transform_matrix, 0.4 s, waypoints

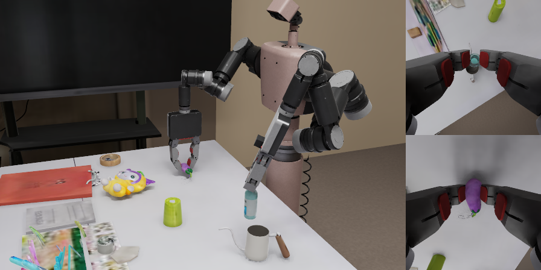R 412 -165 35, 0 -3 -100, -100 -2 0, 33. L 407 485 244, 30 -21 -93, -57 -82 0, 21. Camera 995 1675 895, -32 -88 -34, -94 34 0
right matrix: 0.024 -1.000 0.004 0.412 -0.999 -0.024 -0.034 -0.165 0.034 -0.003 -0.999 0.035; gripper: 0.033
left matrix: 0.766 -0.569 0.298 0.407 -0.529 -0.822 -0.210 0.485 0.365 0.004 -0.931 0.244; gripper: 0.021

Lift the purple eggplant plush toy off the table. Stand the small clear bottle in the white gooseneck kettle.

right matrix: 0.018 -1.000 0.006 0.411 -0.999 -0.018 -0.045 -0.167 0.045 -0.005 -0.999 0.027
left matrix: 0.775 -0.560 0.293 0.397 -0.522 -0.828 -0.204 0.492 0.357 0.005 -0.934 0.222; gripper: 0.020
